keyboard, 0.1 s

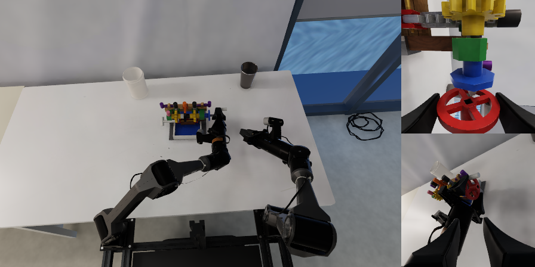R 154 763 431, -59 45 67, 76 60 27, 30. L 53 847 559, 0 14 99, 1 -99 14, 73. Camera 979, -2 87 49, 100 3 0

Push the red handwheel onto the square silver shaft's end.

R> x1 L> x40
